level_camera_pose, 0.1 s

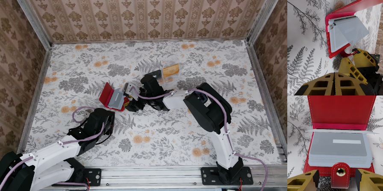R -106 912 506, -81 55 22, 25 -1 97, 45. L -170 880 412, 24 63 74, 18 -78 60, 0. Camera 947, -3 86 50, 100 3 0
R474728376419555522525499597045 L457720353524563574518422560000

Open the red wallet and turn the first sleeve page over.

R473731378420556522526500596046 L455722352520564574517424562000
